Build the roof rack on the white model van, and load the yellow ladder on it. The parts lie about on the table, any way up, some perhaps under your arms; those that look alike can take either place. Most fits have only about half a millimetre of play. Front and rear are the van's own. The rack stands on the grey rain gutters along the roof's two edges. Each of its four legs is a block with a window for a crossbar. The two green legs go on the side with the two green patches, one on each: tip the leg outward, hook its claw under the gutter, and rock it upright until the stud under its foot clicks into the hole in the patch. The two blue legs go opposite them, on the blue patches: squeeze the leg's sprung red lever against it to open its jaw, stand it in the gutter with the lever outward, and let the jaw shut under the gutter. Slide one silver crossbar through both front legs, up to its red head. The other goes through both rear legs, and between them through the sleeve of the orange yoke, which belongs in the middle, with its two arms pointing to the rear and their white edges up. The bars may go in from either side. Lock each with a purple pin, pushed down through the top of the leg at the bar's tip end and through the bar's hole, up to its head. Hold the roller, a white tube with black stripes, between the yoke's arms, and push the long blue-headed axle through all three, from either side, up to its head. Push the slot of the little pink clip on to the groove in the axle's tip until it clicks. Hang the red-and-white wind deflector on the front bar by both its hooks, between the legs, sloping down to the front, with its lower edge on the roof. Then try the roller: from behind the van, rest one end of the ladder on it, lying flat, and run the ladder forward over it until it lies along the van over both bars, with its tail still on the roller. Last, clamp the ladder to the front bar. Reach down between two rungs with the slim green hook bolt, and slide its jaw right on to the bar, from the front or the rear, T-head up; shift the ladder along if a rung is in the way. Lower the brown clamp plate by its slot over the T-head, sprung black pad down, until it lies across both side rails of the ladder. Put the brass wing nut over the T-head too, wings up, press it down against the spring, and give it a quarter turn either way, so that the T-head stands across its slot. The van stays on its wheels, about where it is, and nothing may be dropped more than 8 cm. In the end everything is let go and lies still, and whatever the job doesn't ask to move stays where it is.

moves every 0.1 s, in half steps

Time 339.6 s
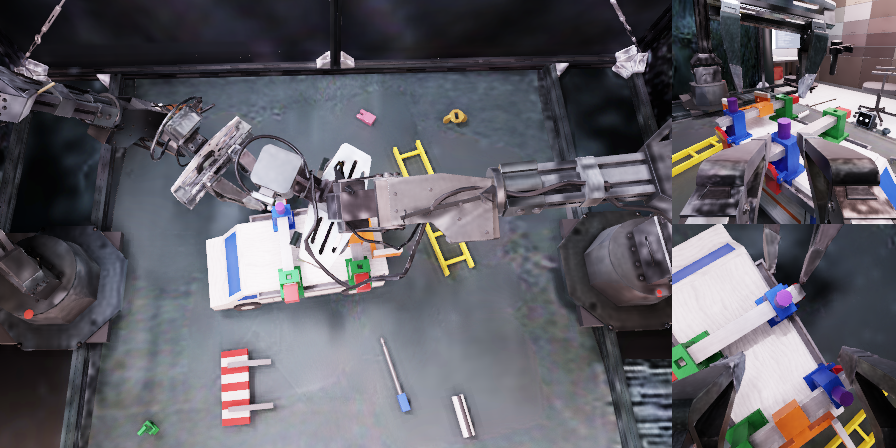C571 R493659311458585531537485592067 L479664317580496441560500580021

L485500511
L487502509
L488502507
L490500508
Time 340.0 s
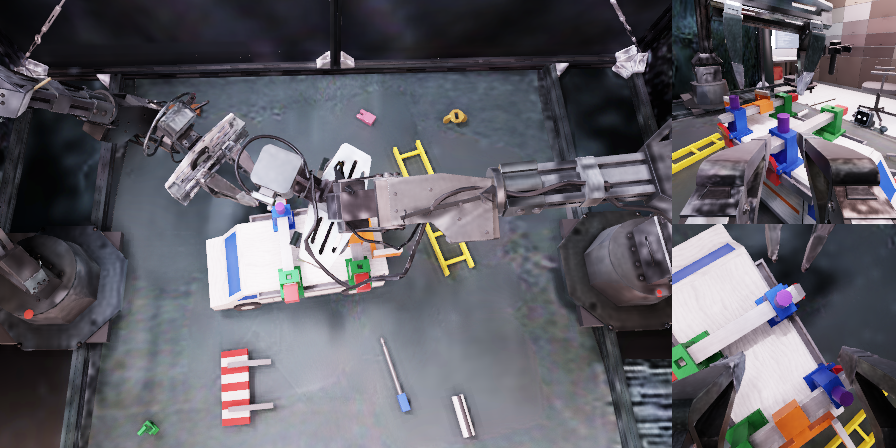C571 R493659311458585531537485592067 L477664319580496440560500580021

L490500508
L492500506
L497500505
hold
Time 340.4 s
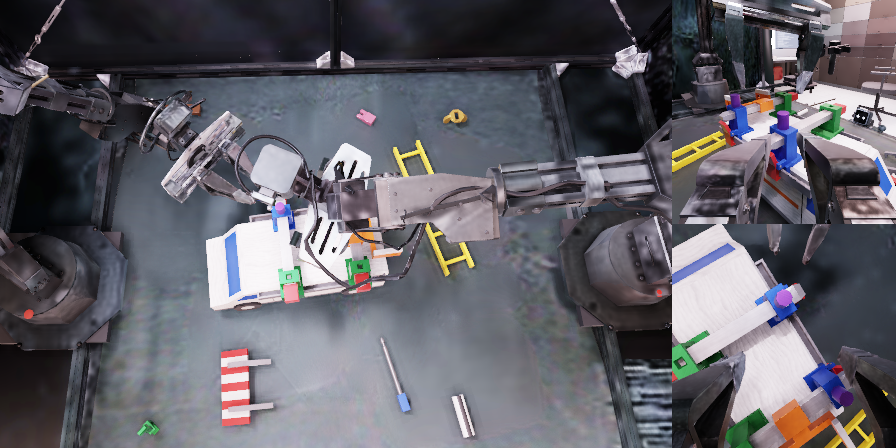C571 R493659311458585531537485592067 L476665319580496440560500580021

hold
hold
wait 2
R507476489498504500468
R515454479494508499468
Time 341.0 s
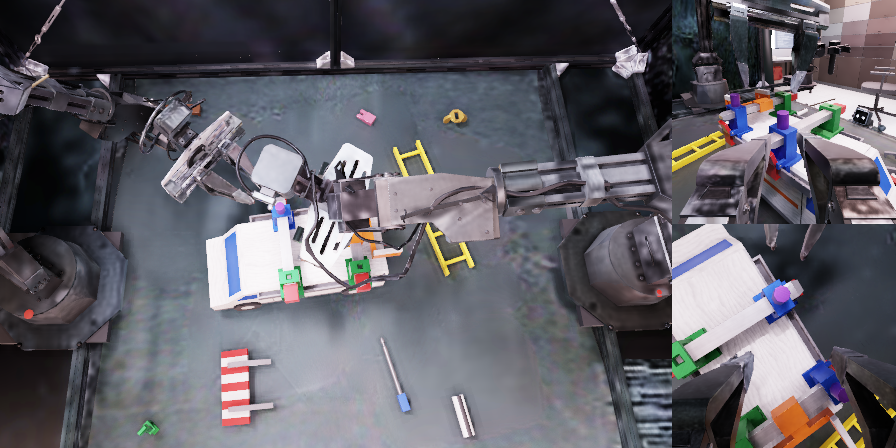C571 R494659311460586531538485591047 L476665319580496440560501580021

R531458456490516500481
R544466439487522501500
R547478435486522499500
R555496437487522495500
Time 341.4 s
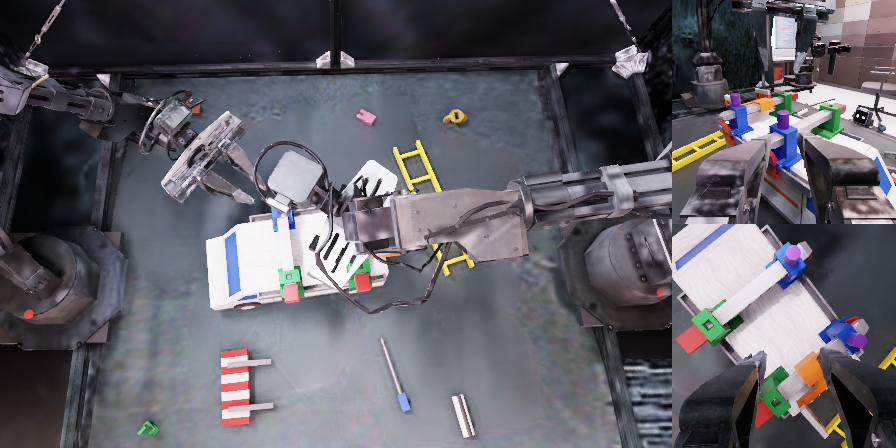C571 R500655303464588530548490587036 L476665320580496440560501580021

R558504440487524493500
R556506440487522495500
R557510436487522495500
R558514438487524493500
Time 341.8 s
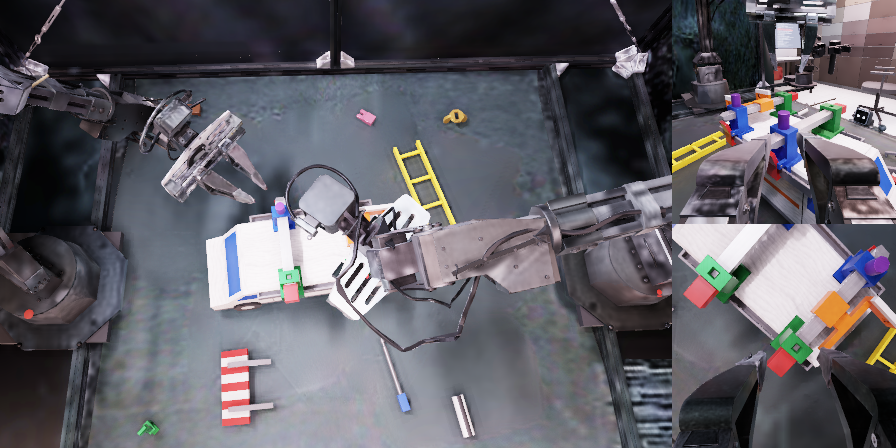C571 R510657291472592527562496578036 L476665320580496440560500580021

R558516438487524493500
R558518440487522493500
R558520440487522493500
R558522440487524493500
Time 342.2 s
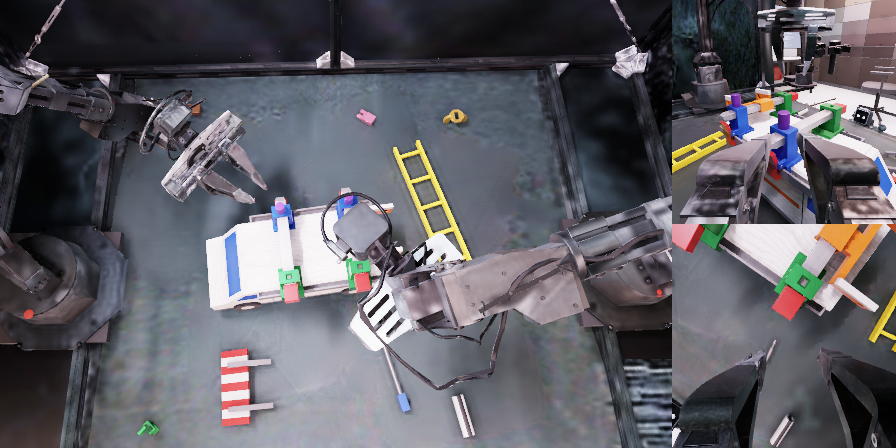C571 R519660282479595523572499570036 L476665320580496440560500580021

R558526438487524493500
R556528440487522493500
R558528440487522493500
R558534442489522493500
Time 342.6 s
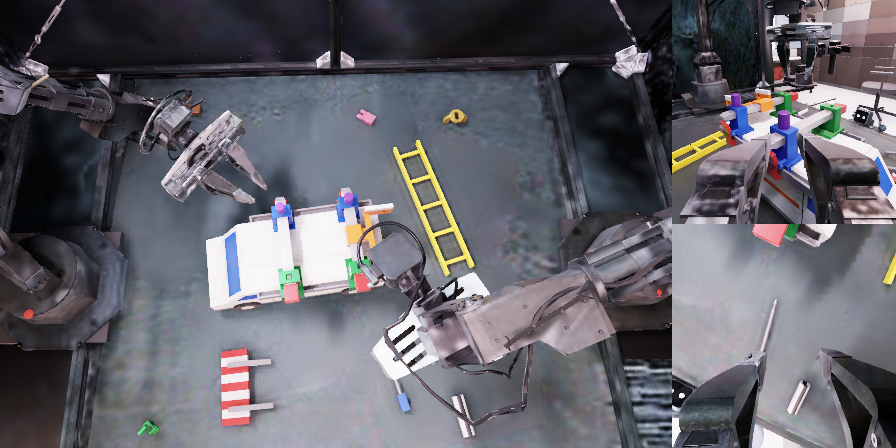C571 R529666270487598518583501556036 L476665320580496440560500580021

R556534440489522493500
R556536442487522493500
R558538442487522493500
R555538444487522493500
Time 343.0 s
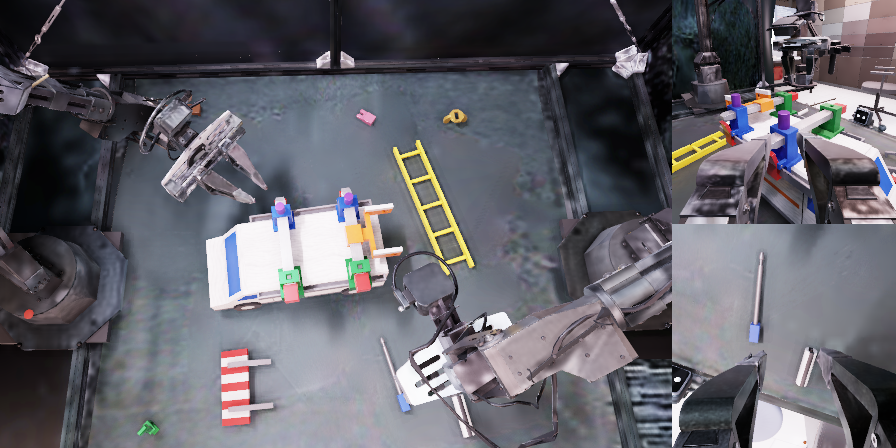C571 R538672259492599511590502543036 L476665320580496440560500580021

R555540444489520493500
R555542444489520493500
R555546445489520493500
R549544450489518493500
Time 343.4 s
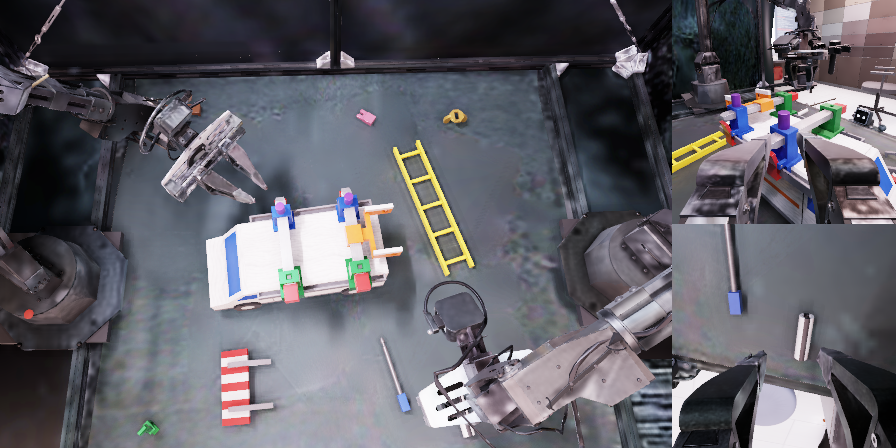C571 R546679249496600505595502531036 L476665320580496440560500580021

R537532466493514494500
R528536478497508495500
R522542487499506494500
R519544488499506494500
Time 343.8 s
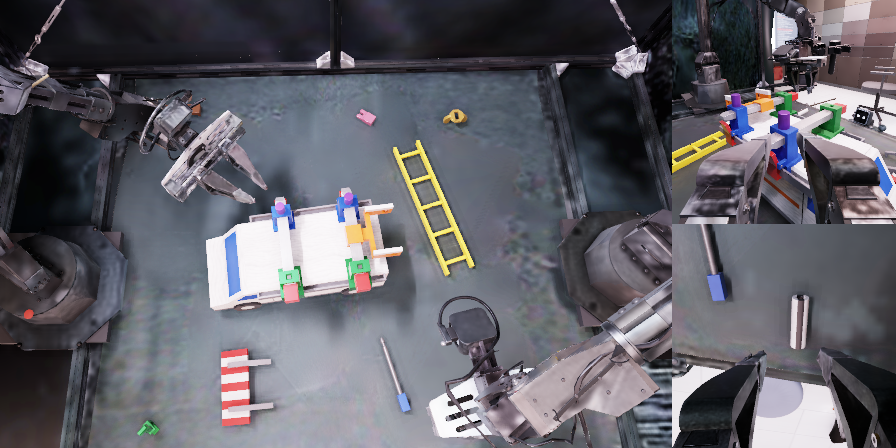C571 R550684245497600501597502525036 L476665320580496440560500580021

R518540492499504496500
R518534494
R516530496501502496500
R516528496501504494500
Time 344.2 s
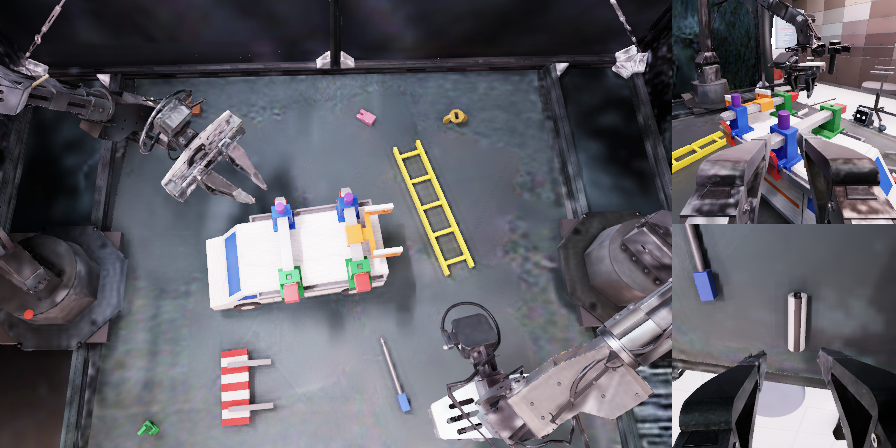C571 R551688244497600500597503524036 L476665320580496440560500580021

R516526496501504494500
R516528496
R515526498
R513520499
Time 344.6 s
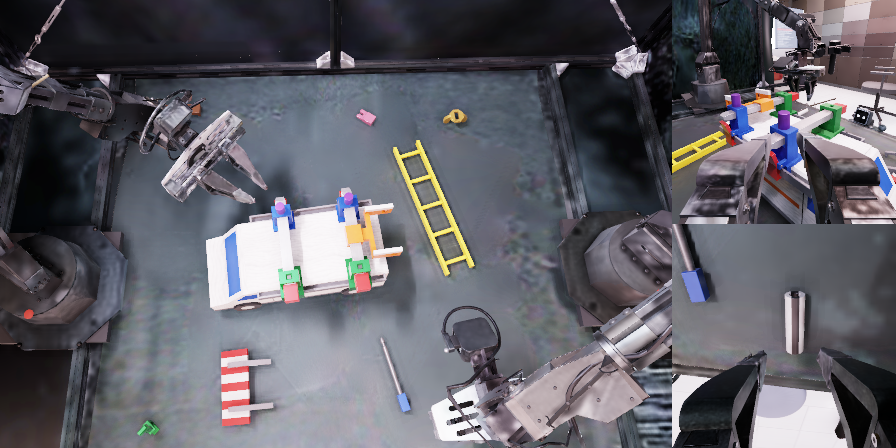C571 R552690243498600499597502522036 L476665320580496440560500580021

R512514501
R512512503
R510510502
R510512502
R510510502
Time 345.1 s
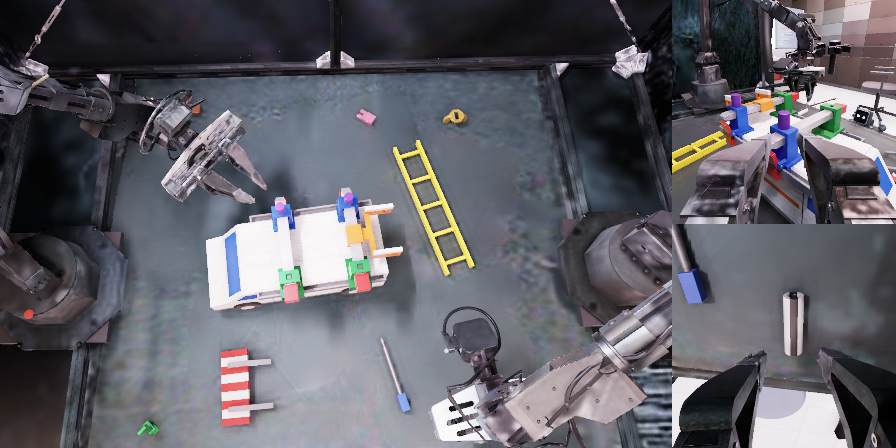C571 R552691243499600500597501522036 L476665320580496440560500580021

R508508500
R506504501
R504502501
hold
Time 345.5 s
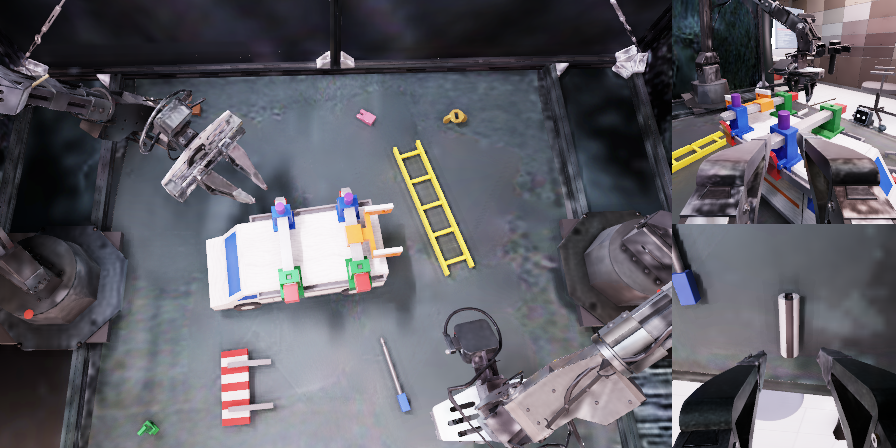C571 R553692243499600500597500522036 L476665320580496440560500580021

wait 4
L500474500502500499500
L501446502505500495500
L501416502519500488500
L503400505530500480500
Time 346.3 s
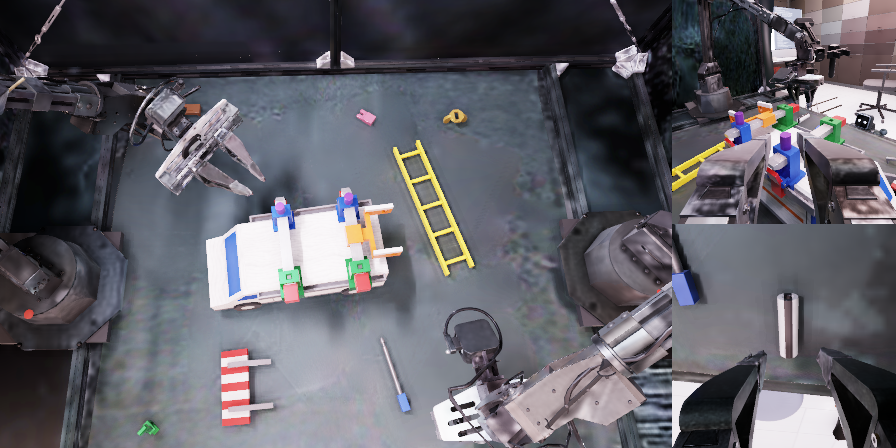C571 R553692243500600500598500522036 L476658320580496440560496580021

L501398502536500478500
L498400500537500476500
L496404493537500476500
L492404490539500477500
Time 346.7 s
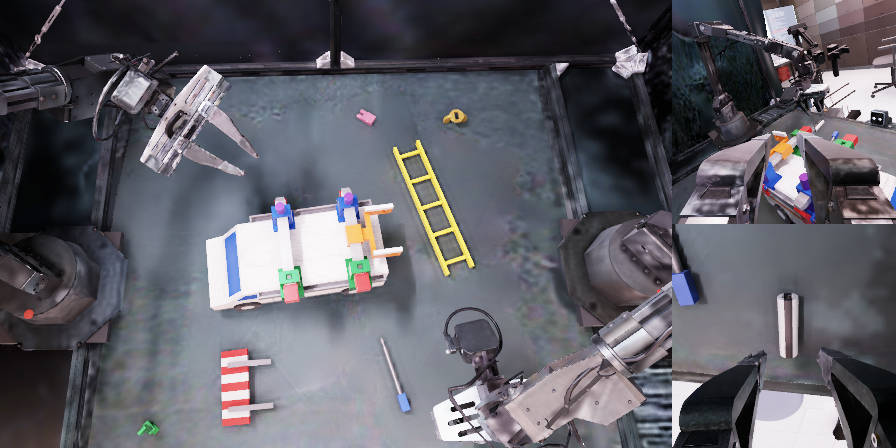C571 R553692243500600500598500522036 L476641320580498440558471577021

L489404485539500477500
L488404481539500477500
L485406476539500477500
L484406473539500477500
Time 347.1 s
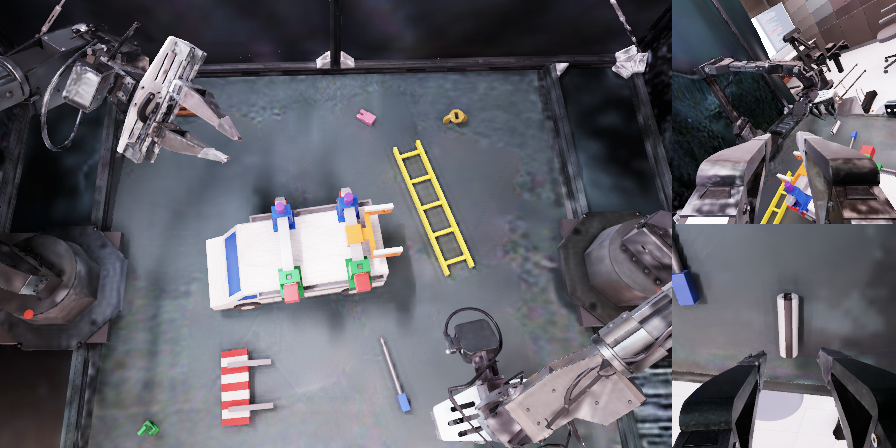C571 R553692243500600500598500522036 L473622316579501439551444565021

L479408468539498477500
L476410463537498476500
L475412459537498476500
L474414454537500476500
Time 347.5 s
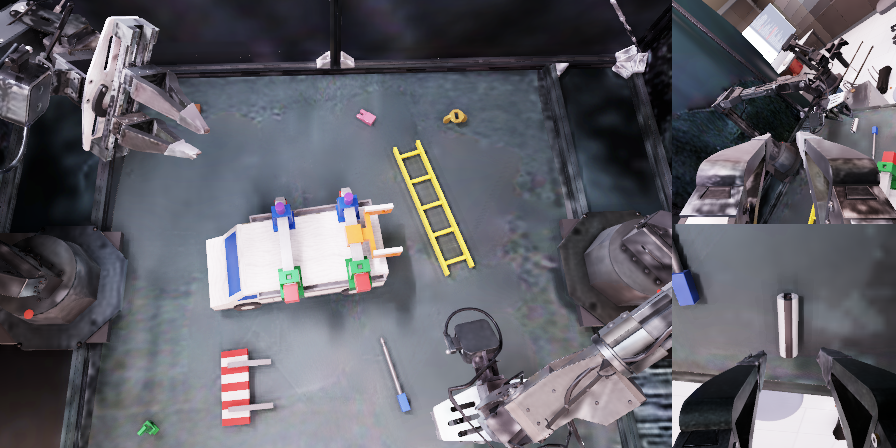C571 R553692243500600500598500522036 L469608310580504440543426552021

L471414452537500476500
L468418447537500476500
L465424440536500478500
L462428437534500478500
